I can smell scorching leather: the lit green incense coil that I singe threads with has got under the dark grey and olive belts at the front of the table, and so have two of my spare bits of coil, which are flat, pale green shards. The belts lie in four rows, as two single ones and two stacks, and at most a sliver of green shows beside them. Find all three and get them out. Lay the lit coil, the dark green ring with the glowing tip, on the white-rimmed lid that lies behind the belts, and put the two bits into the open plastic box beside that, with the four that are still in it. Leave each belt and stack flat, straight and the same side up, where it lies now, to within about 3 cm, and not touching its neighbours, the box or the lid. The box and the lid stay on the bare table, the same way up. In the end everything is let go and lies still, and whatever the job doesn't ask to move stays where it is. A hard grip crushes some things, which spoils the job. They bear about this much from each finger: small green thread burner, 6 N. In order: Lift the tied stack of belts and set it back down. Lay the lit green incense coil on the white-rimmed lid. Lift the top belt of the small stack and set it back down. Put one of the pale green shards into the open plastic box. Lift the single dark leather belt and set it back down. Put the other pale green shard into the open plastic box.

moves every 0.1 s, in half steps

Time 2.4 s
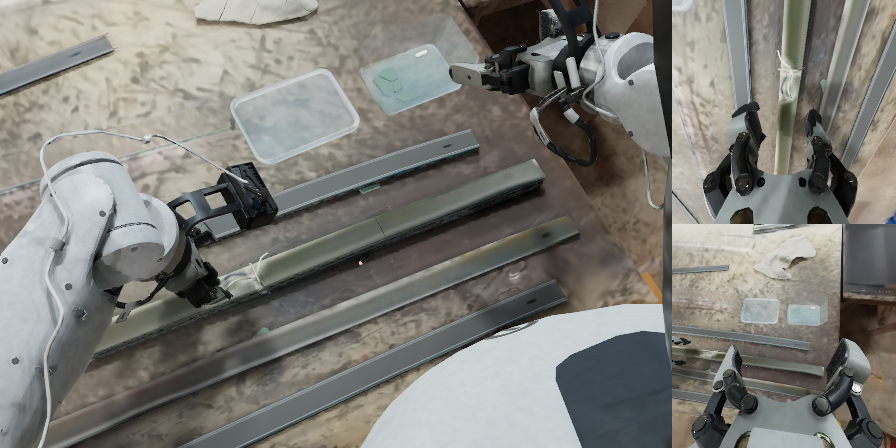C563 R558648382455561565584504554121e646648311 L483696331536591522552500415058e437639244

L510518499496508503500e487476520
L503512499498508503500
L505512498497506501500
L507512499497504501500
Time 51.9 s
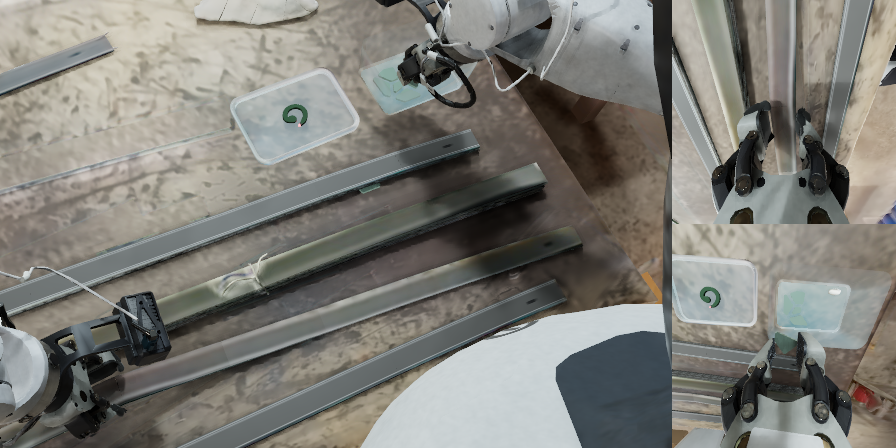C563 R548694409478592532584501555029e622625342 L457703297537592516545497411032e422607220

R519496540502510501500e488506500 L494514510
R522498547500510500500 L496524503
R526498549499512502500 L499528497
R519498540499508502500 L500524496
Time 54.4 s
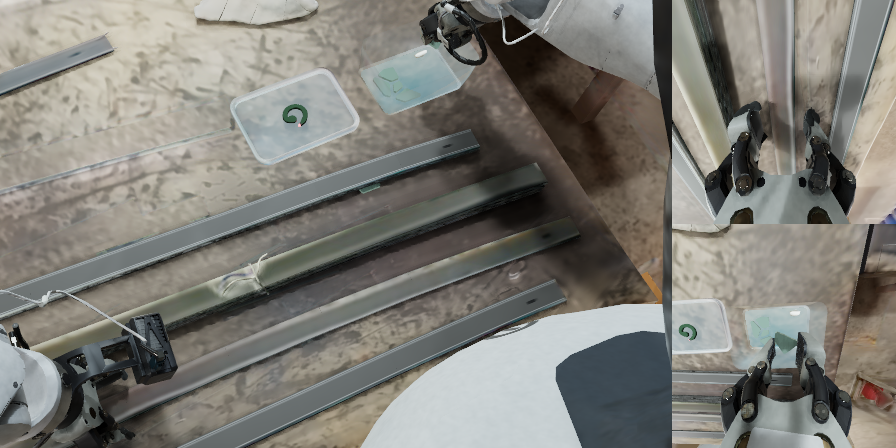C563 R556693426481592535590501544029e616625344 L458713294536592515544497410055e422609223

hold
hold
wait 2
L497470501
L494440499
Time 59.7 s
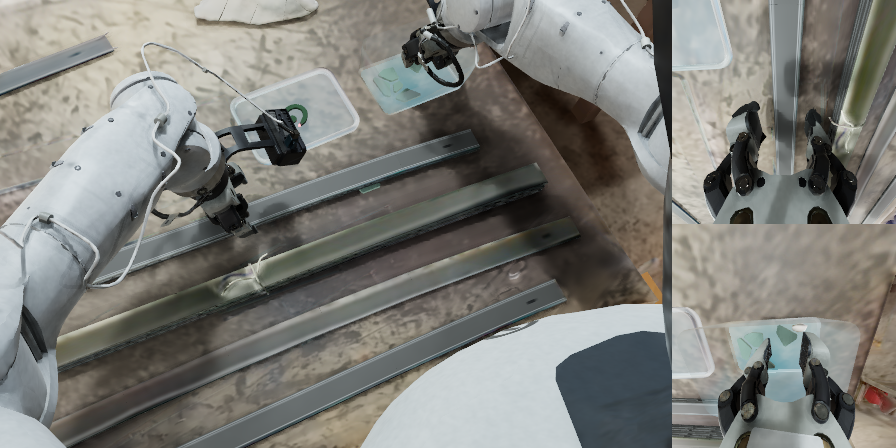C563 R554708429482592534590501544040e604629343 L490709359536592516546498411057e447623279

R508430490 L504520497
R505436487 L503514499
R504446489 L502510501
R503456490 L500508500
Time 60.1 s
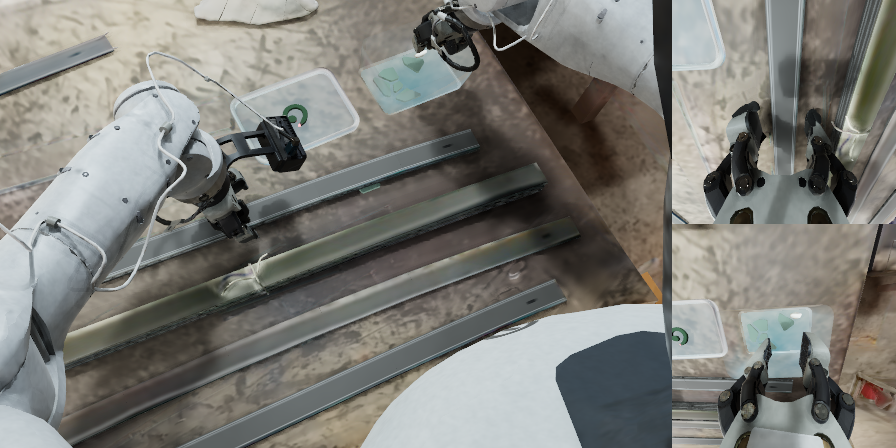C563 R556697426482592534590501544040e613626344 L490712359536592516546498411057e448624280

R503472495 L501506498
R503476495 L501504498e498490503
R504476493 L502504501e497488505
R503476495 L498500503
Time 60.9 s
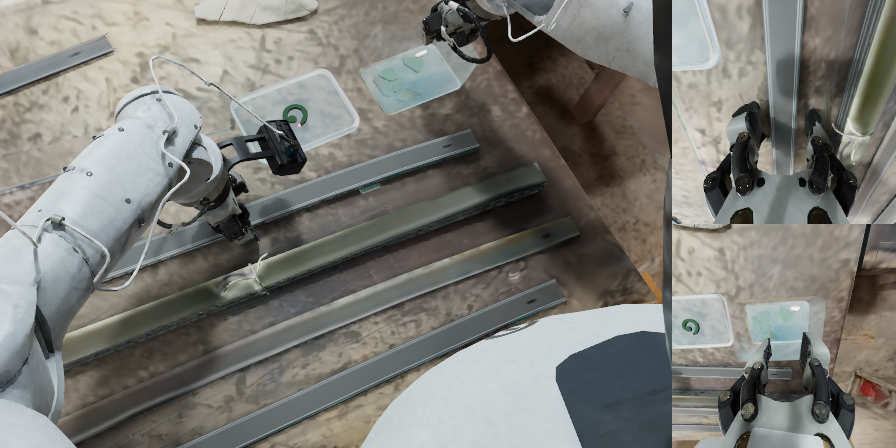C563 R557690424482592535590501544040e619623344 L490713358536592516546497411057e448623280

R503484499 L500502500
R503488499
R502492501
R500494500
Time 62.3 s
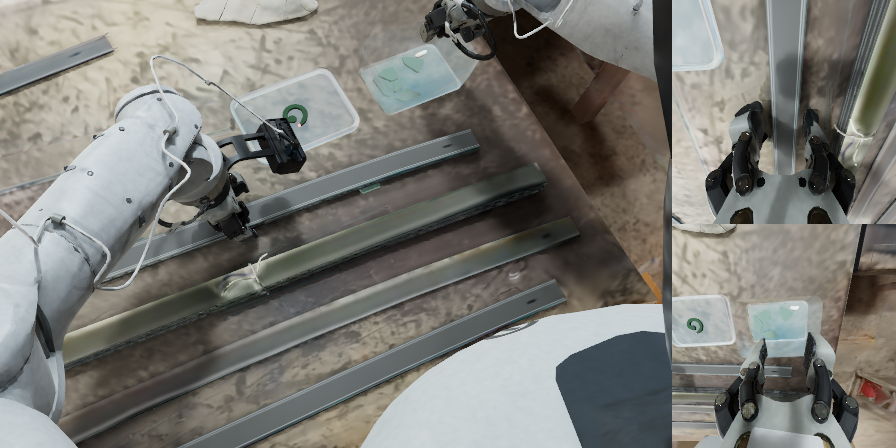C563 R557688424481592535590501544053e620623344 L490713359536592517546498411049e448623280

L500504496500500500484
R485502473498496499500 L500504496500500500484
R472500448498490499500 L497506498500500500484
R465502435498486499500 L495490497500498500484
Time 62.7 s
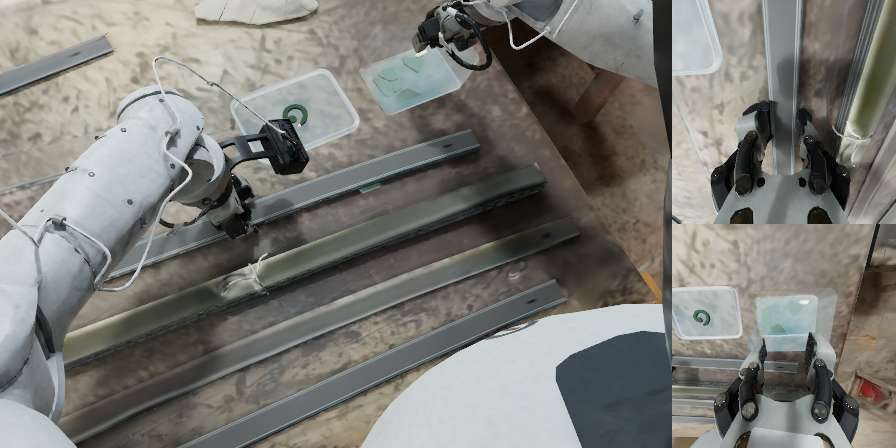C563 R554688419480592534588502547054e622623343 L491713359537592517545498411035e448623280

R471504433498488499500 L493472496499498502484
R469504432498488499500 L495458502500500500492
R483504461499492497500 L496464511503500499492
R483502461499492497500 L499460511503500499492
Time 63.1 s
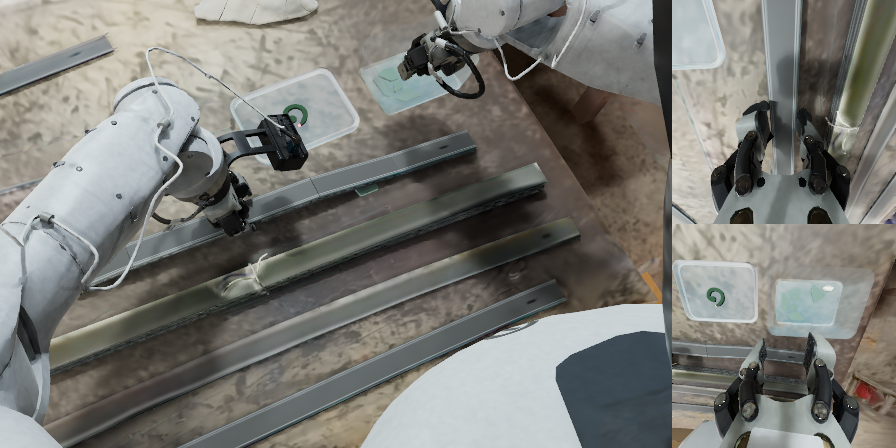C563 R548688406479593531585502553054e625624342 L490709357536592515546497411034e446621279

R475500447499490497500 L501450507
R466502433498488499500 L498438512
R481504460498492499500 L498458512
R483508461499492497500 L494468524
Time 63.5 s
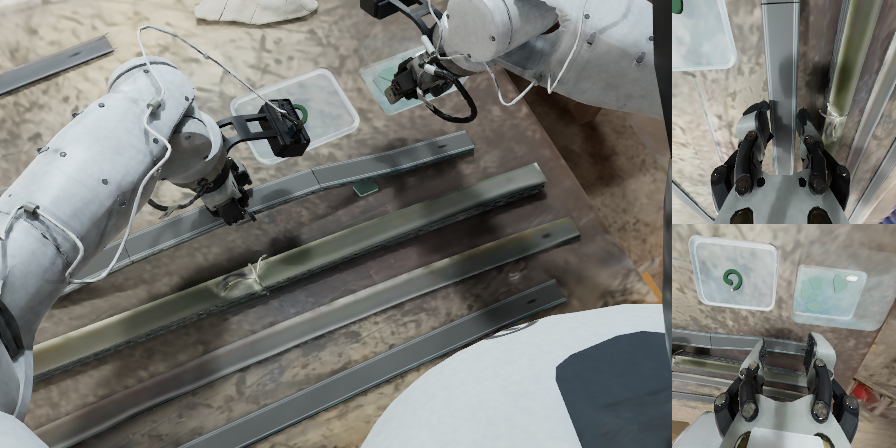C563 R543688396477593529581502558054e625625342 L490702358536592515546497411034e444618279

R475510447499490497500 L488470534e510476519
R467512431497486498500 L483464543503502499490e513472526
R470528440498486499500 L485488540
R474538451499488497500 L488512534
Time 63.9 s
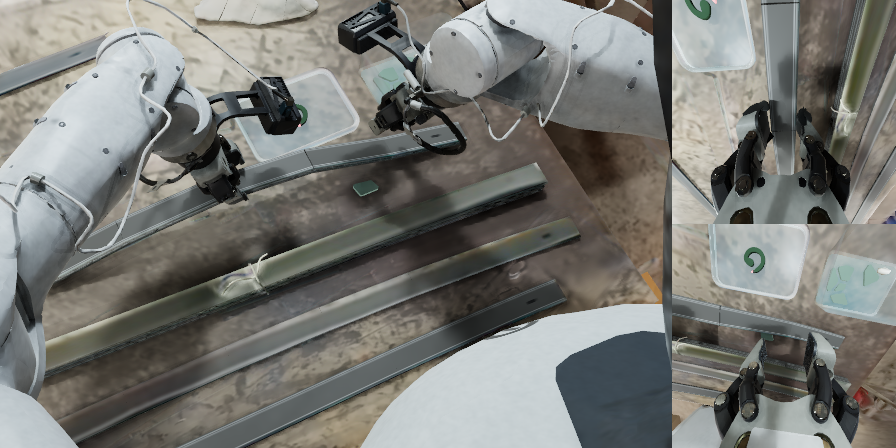C563 R538690386476593526577502564054e625627341 L487699363536592515544497410034e447615283

R482540458497490496500 L492522523
R484530468498490499500 L494518519
R492518482500494500500 L495508513
R494518485500496500500 L499508511
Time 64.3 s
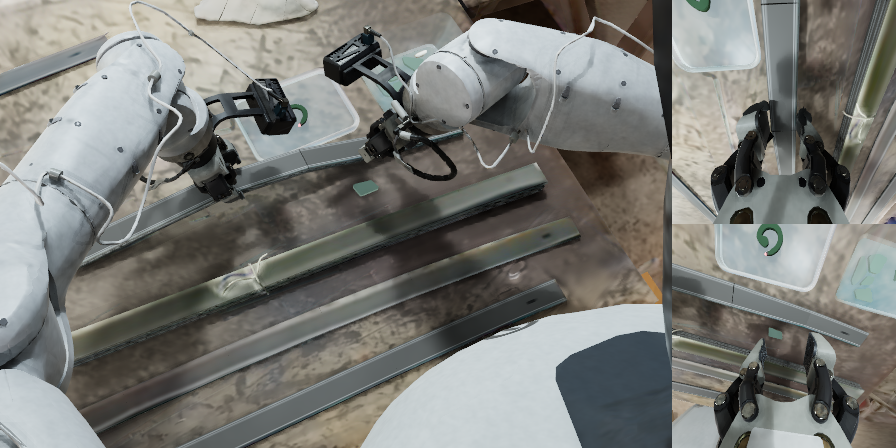C563 R535697380476594523573502569054e623629341 L486704366536592515545497411034e451617285

R493520487 L499510511
R493522487498496499500 L500512509e510492510
R496518491 L499508506e509490509
R497516494501496498500 L497502510
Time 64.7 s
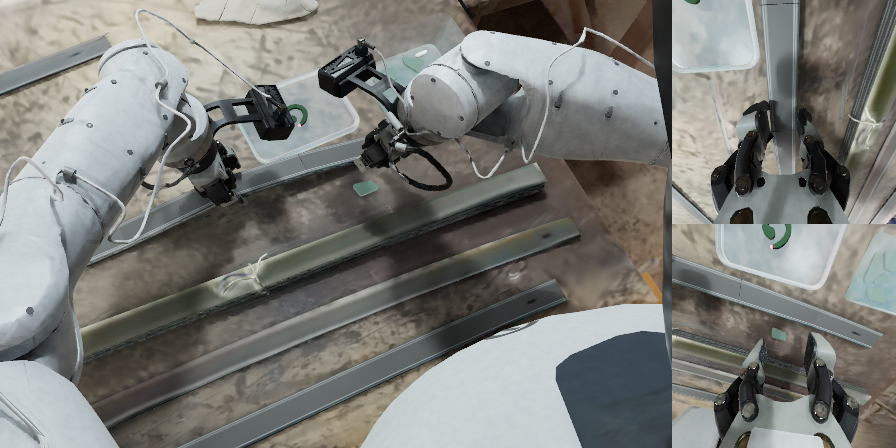C563 R534700378475594522571502570054e622631340 L486707367536592515545497411034e453618287

R498514492 L497500510
R498514492 L498502508
R497512494 L499504506
R497512494500498500500 L499504506
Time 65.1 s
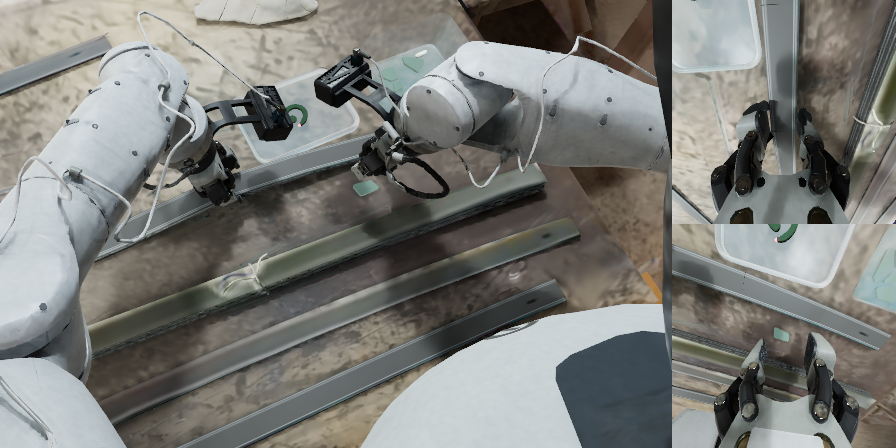C563 R533702376475594522570502571054e622631340 L485709367536592515545497411034e454618288

R499508497 L499500506
R501506498 L500496504e502490505
L500494504e502488505
L498492508
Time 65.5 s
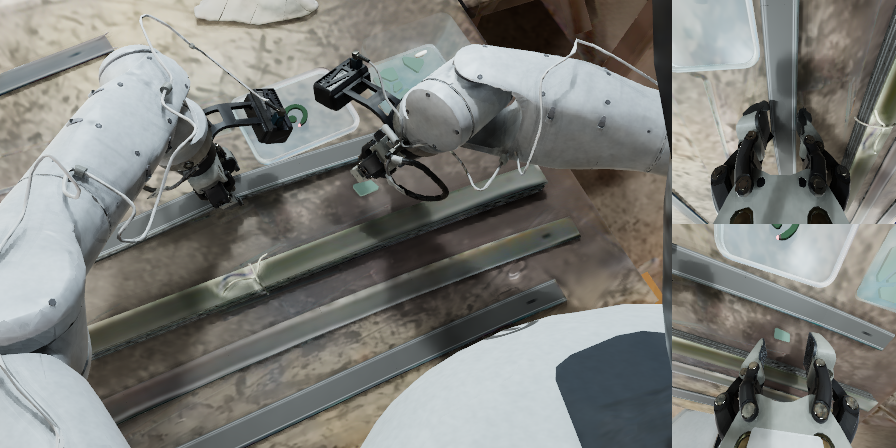C563 R533703376475594522570502571054e622632340 L485710367536592515545497411034e455617288

L498490508
L501490507
L502492505
L500496504
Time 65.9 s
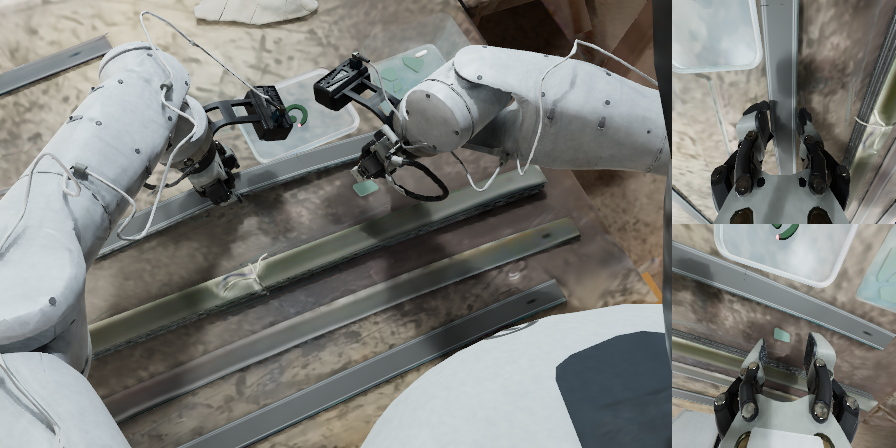C563 R533703376475594522570502571054e622632340 L485709368536592515545498411034e455617288

hold
hold
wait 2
R500514491500498500494
R502528485500498500494
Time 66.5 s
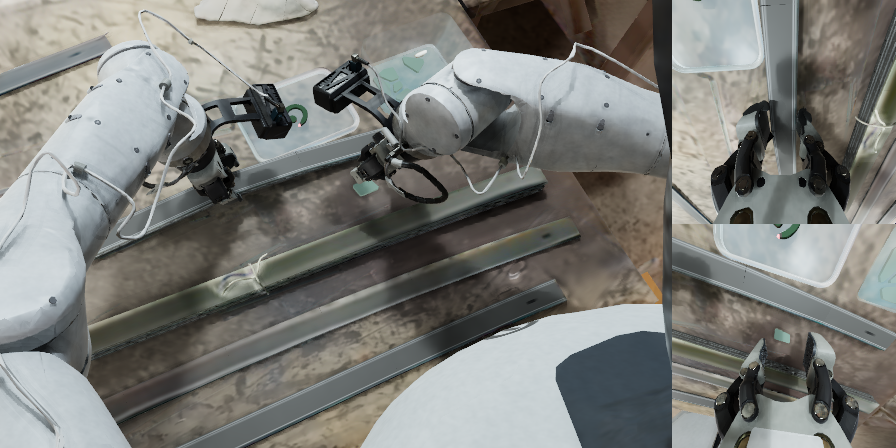C563 R533705375475594522569501572051e622632339 L485709368536592516545498411034e455617288

R505532480498500499488
R502516488498500499488
R498514495500500500492
R498516499
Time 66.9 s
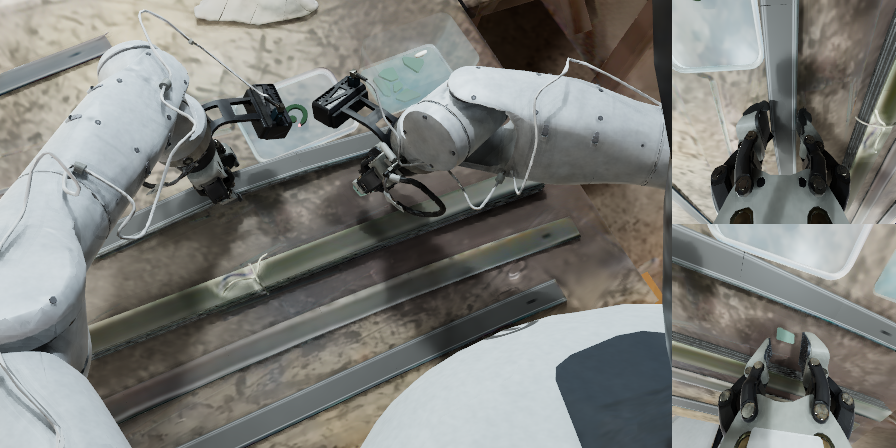C563 R533709373475594522569502572039e622634338 L485709368536592516545498411034e455617288

R502518497
R501514498
R500512500
R500512500
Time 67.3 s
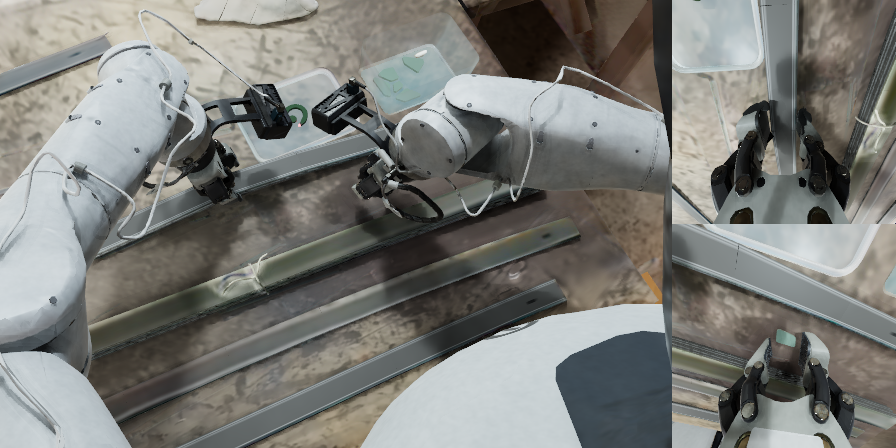C563 R533712373475594522569502572039e621635338 L485709368536592516545498411034e455617288

R501512498
R501512498
R501506498
hold
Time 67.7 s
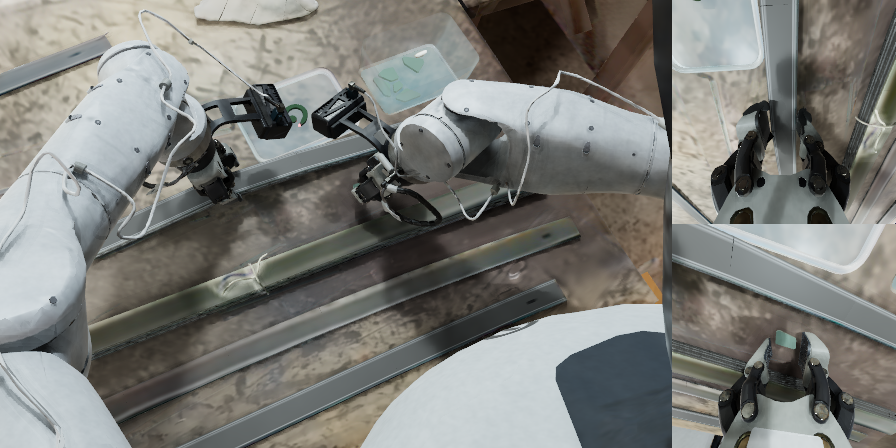C563 R534714373475594522569502572039e621636337 L485709368536592516545498411034e455617288

hold
hold
R500500500500500500494
R500502500500500500494
R500502500500500500488
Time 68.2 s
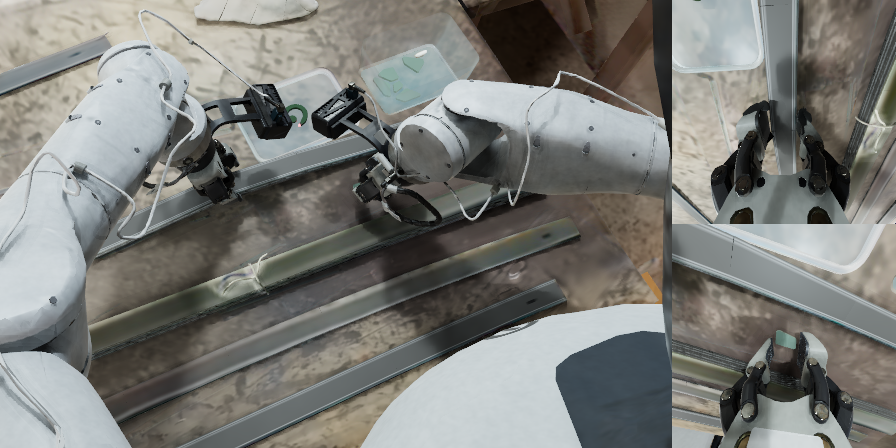C563 R534714373475594522569502572032e621636337 L485709368536592516545498411034e455617288

R500502500500500500488
R500500500500500500488
R500500500500500500488
R500470500500500500494
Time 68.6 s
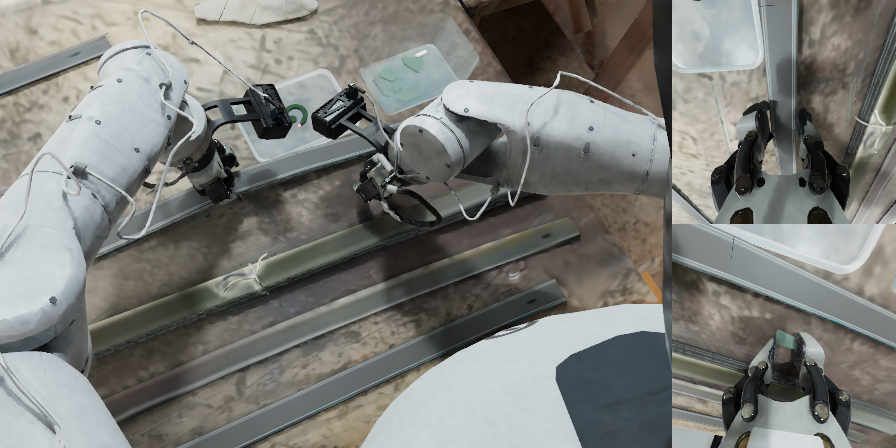C563 R534713373475594522569502572026e621636338 L485709368536592516545498411034e455617288

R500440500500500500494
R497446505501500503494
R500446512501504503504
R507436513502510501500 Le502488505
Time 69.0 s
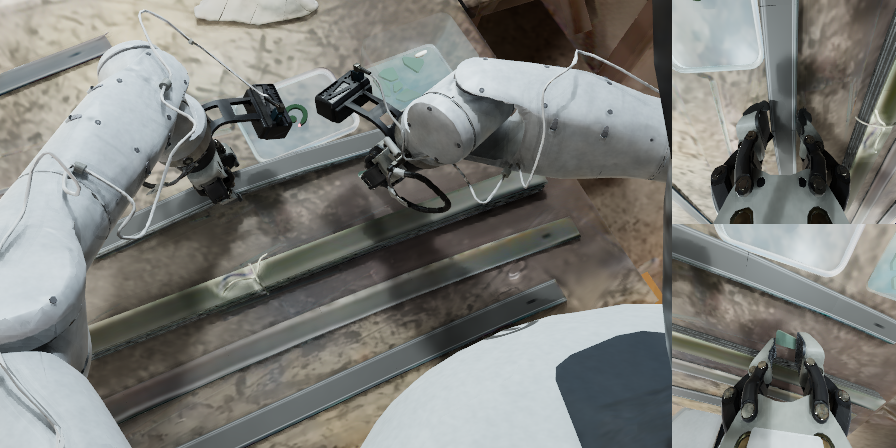C563 R534703373476595522571502571026e623632339 L485709368536592516545497411034e455617288

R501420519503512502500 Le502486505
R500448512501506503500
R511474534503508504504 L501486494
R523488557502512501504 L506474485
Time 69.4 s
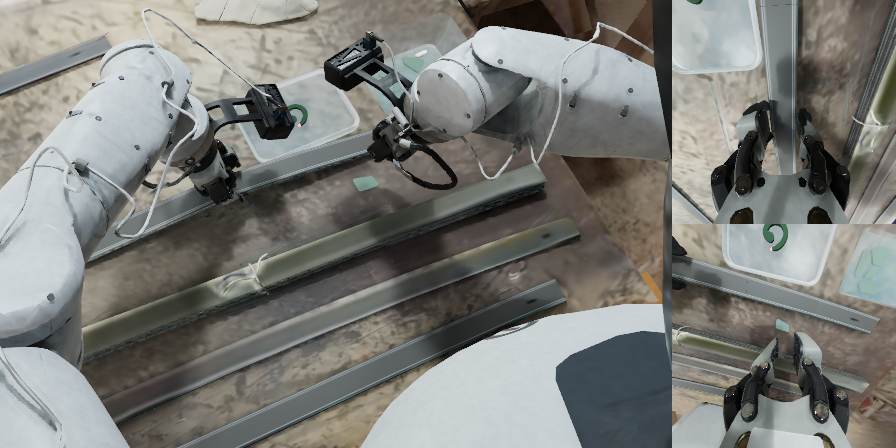C563 R536694378476594525575502566018e624629340 L486707367536592516545498411034e454615289

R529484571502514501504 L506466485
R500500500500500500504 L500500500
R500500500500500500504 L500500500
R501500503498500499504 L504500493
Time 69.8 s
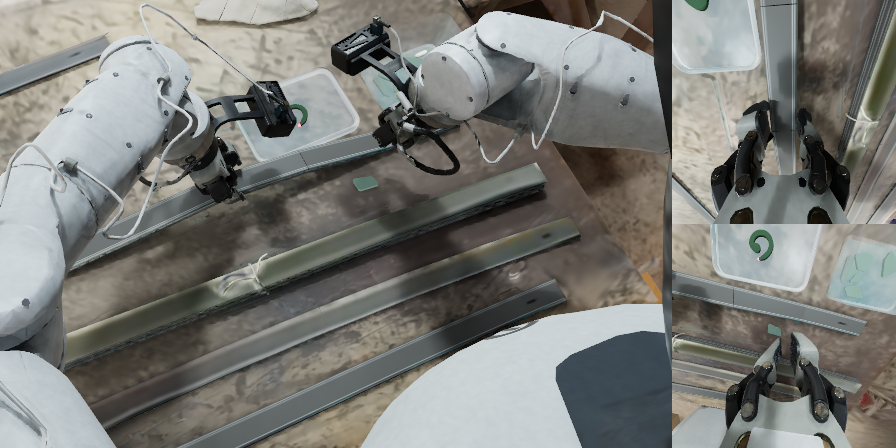C563 R537694382477594526577501564010e624628341 L486705367536592516545498411034e452613288

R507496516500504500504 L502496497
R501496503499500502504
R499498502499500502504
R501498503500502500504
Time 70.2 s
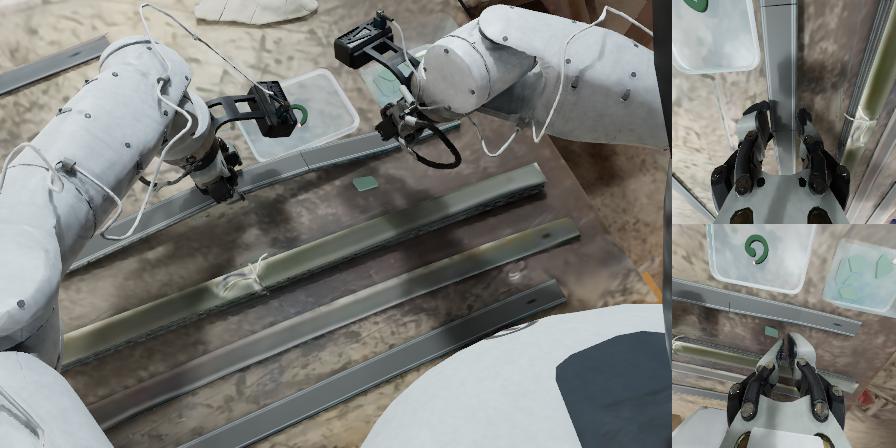C563 R538694383477594526577501564002e624628341 L486705366536592516545498410034e451613287

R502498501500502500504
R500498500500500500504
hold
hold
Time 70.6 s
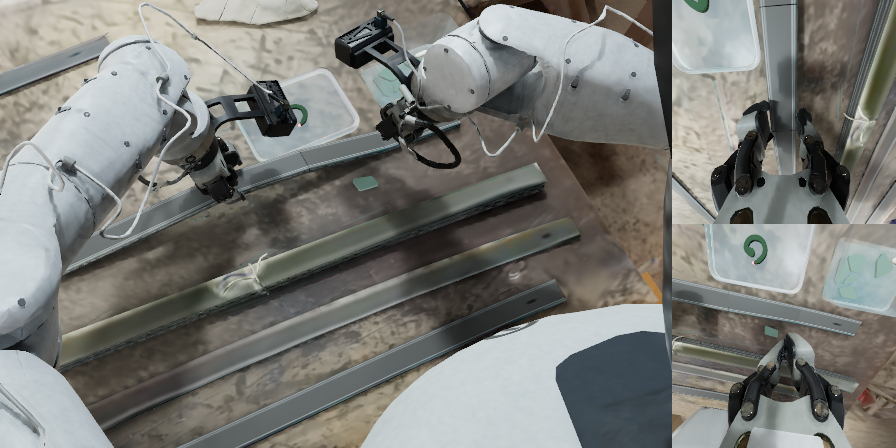C563 R538694383477594526577501564000e624628341 L486705366536592516545498411034e451613287

hold
R492516489500498500537
R485534478500498500537
R481552464498498499527
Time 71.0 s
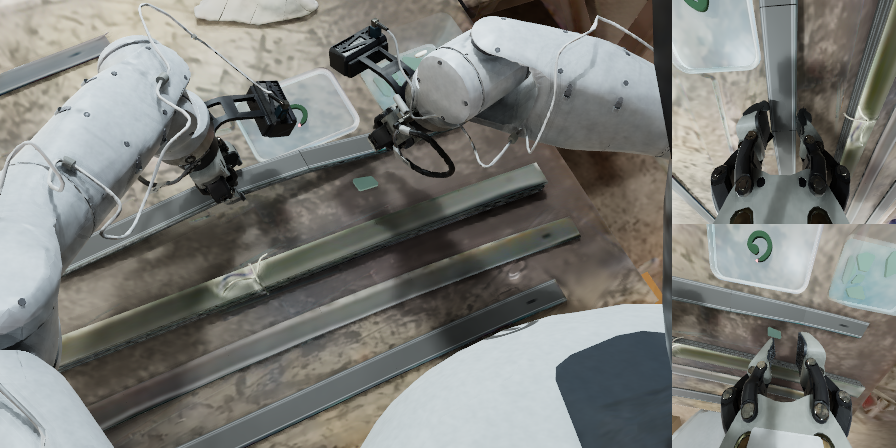C563 R536697381476594526577502564033e623630340 L486705366536592516545498411034e451613287

R482554462498496499508
R489538475
R494534485
R496534491
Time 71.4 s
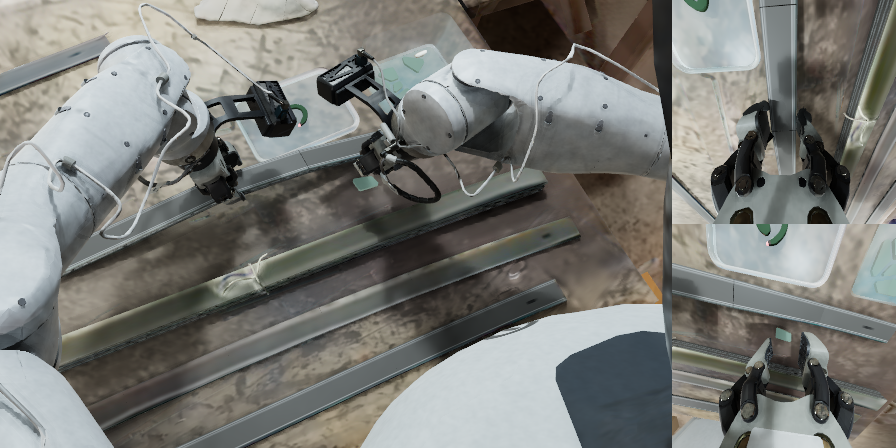C563 R533704377476594525576502565037e621633339 L486705366536592516545498411034e451613287

R498538487
R498526492
R500522496
R499520497
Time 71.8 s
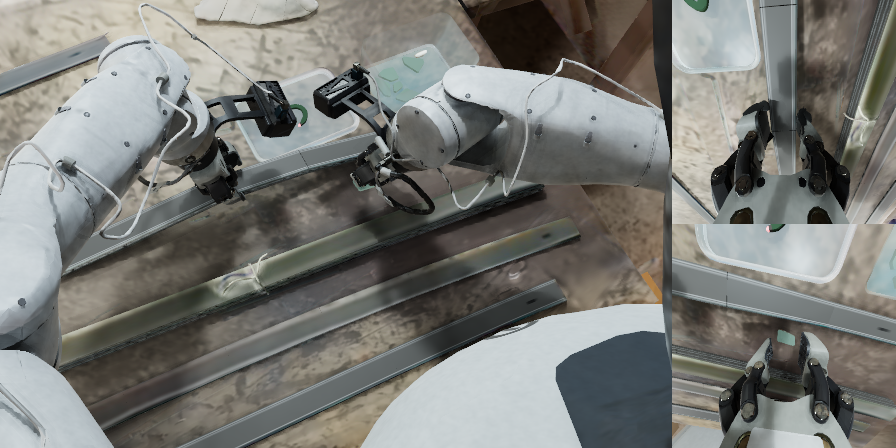C563 R533709376476594525576502565037e620635338 L486705366536592516545498411034e451613287

R502520497
R499518497
R501516498
R499516497
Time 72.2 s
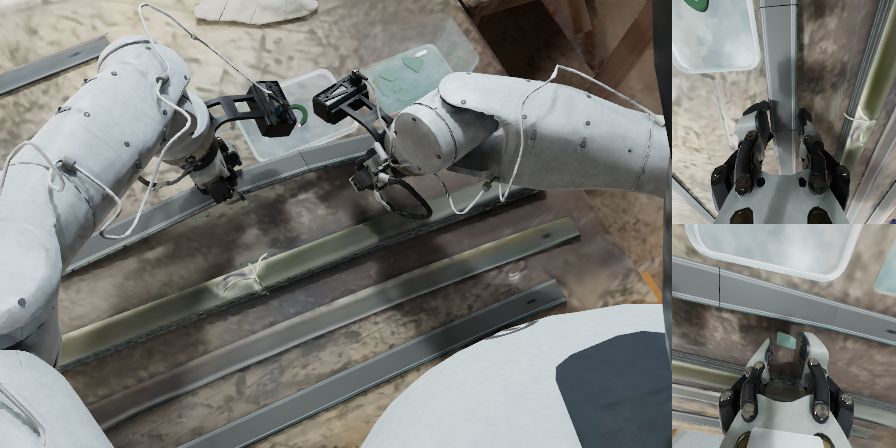C563 R533712376476594525576502565037e620636338 L486705366536592516545498411034e451613287

R501516498
R501512498
R501508498
R499504497
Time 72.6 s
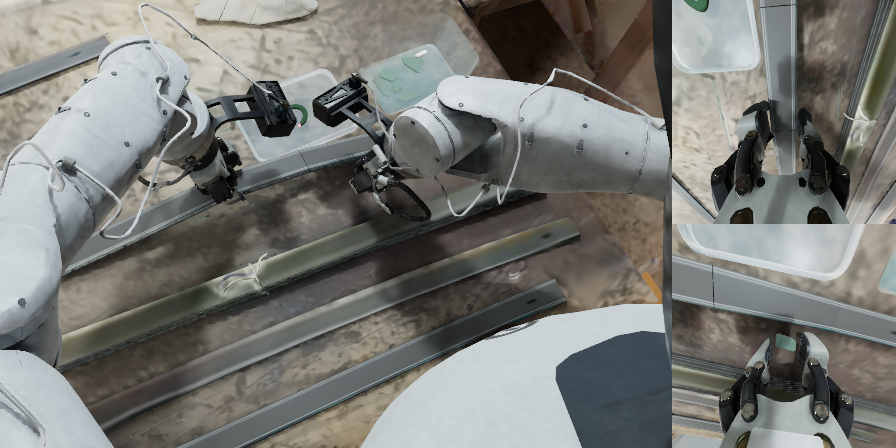C563 R533713376476594525576502565037e620637337 L486705366536592516545498411034e451613287

R499504497
R499504497
R499504497
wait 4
R500502500498500499494
R500502500498500499494
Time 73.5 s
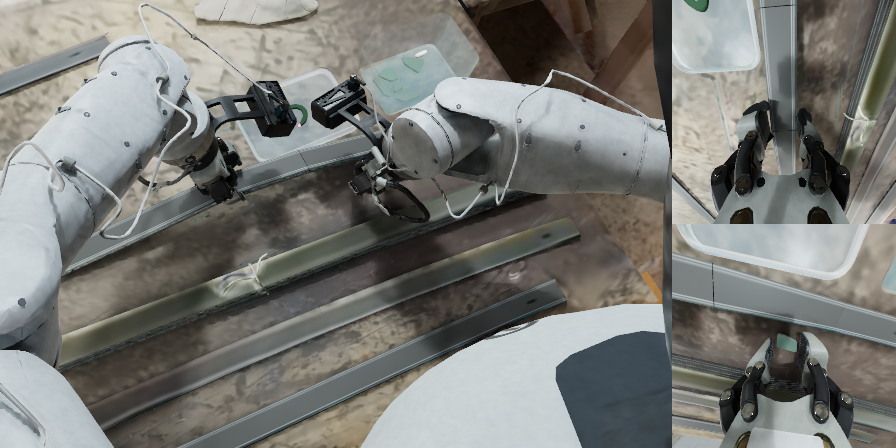C563 R532714375477594525576502565034e619637337 L486705366536592516545498411034e451613287

R502502501500500500488
R503502499500500500488
R503500499498500499488
R503500499498500499488
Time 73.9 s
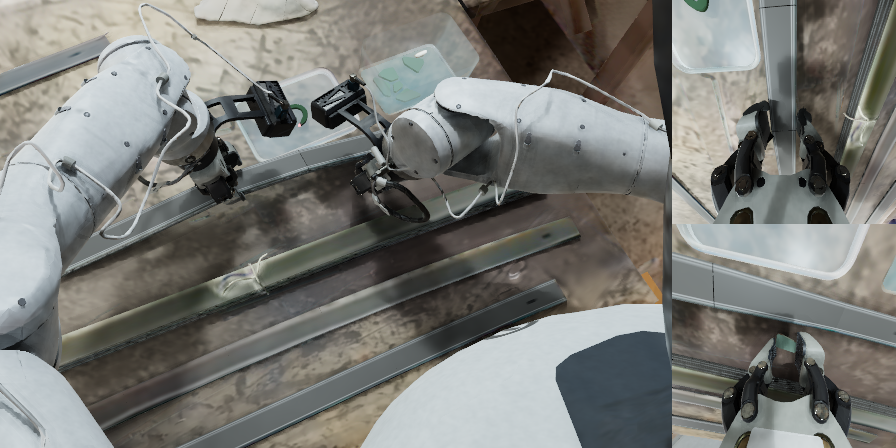C563 R533714375477594525576502565027e619637337 L486705366536592516545498411034e451613287

R503502499500500500494
R500500500500500500494
R501470498500500500494
R501440498500500500504
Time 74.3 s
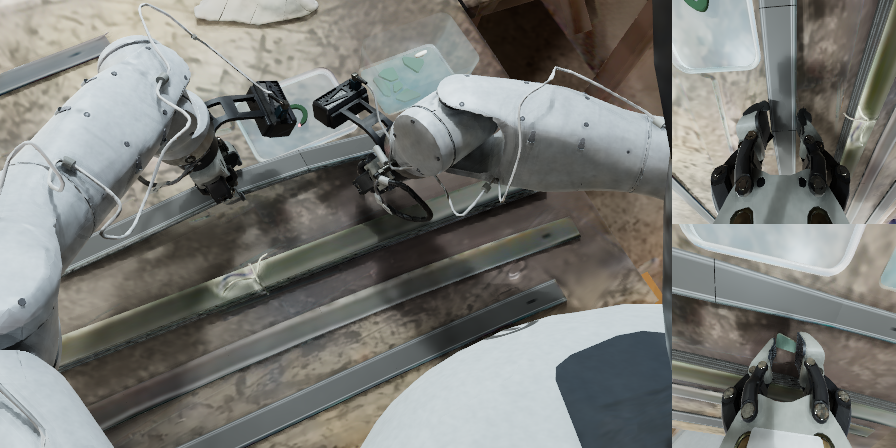C563 R533713375477594524576502565027e620637338 L486705366536592516545498411034e451613287

R495448504
R496446511502504501500
R503436511502506501500
R498420515504506505500
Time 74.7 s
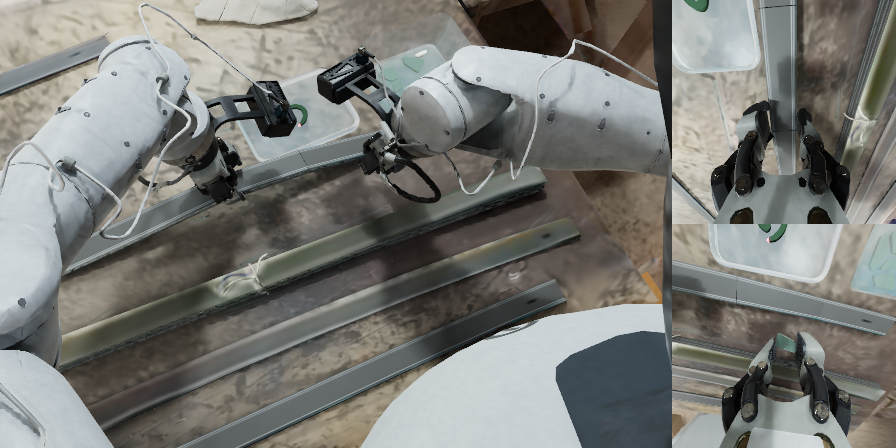C563 R534701376478594525577501564027e621632340 L486705366536592516545498411034e451613287

R499448511503506504500 Le502486505
R509472533503506502500 Le502486505
R523482554502508501500
R531478572503512502500
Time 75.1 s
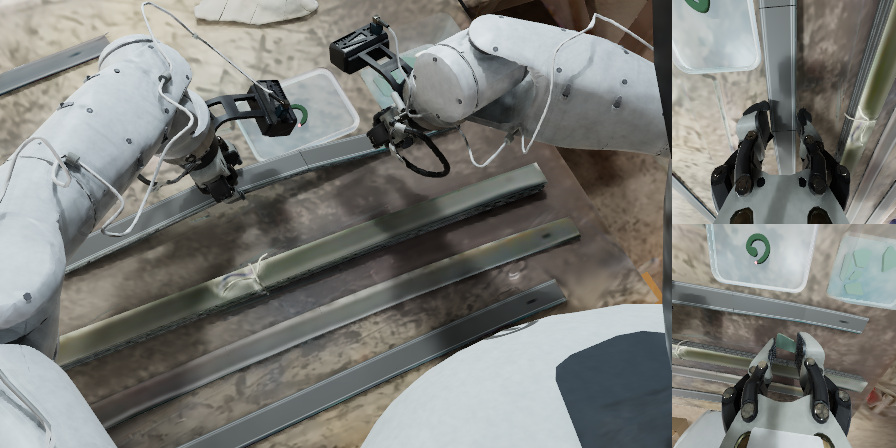C563 R537694383478594527580501560027e623629341 L486704366536592516545498411034e451611288

R518484546503508502500
R518492546503506502500 L506498485
R522496558501506503500 L512494470
R531496572503510504500 L516492463
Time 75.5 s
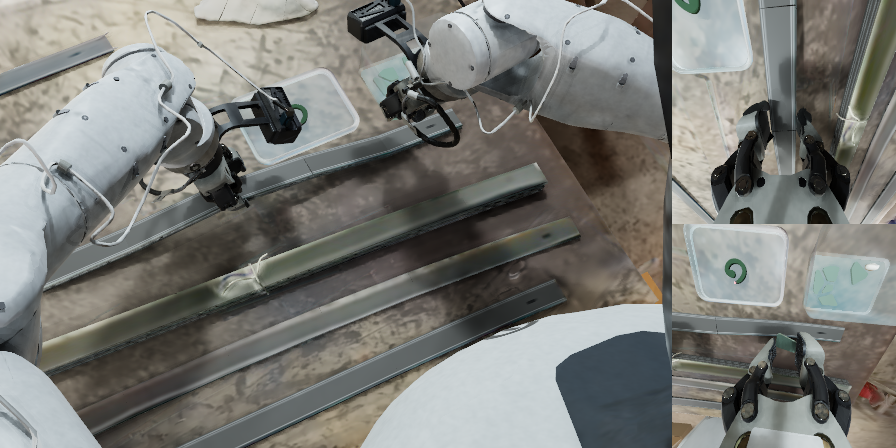C563 R541693394479593529583501556027e623628341 L488704363536592516545498411034e449610286

R519494547503506502500 L509494475
R519496545502506501500 L509498475
R521496560502508501500 L512500470
R528496573503510502500 L517502461
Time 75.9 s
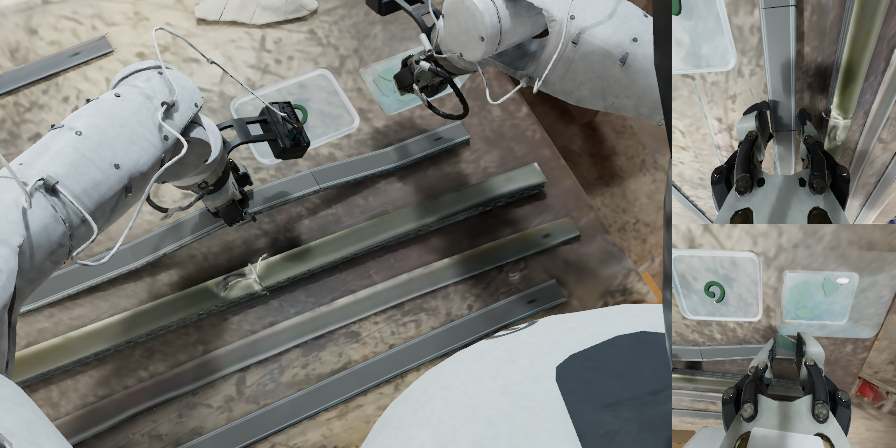C563 R546694405480593532586501552027e623627342 L491704357536592516545498411034e445609283

R516494545503506504500 L510500474
R516494545501506503500 L503514490
R520496555502506501500 L498524499
R522494558503508502500e482504504 L499530497
